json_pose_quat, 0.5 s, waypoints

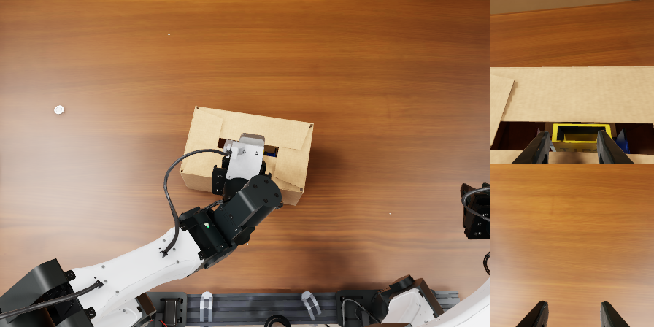R 199 -374 191, 77 2 -64, 2 -100 -1, 35. L 287 29 149, 88 -13 -46, -15 -99 -2, 33. Camera 29 37 896, 30 -1 -95, -1 -100 0
{"right": {"position": [0.199, -0.374, 0.191], "rotation": [0.008, -0.906, -0.004, -0.422], "gripper": 0.035}, "left": {"position": [0.287, 0.029, 0.149], "rotation": [0.031, 0.851, -0.072, 0.519], "gripper": 0.033}}

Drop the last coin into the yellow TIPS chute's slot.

{"right": {"rotation": [0.008, -0.907, -0.004, -0.422], "gripper": 0.036}, "left": {"position": [0.289, 0.051, 0.223], "rotation": [0.001, 0.850, -0.089, 0.520], "gripper": 0.032}}
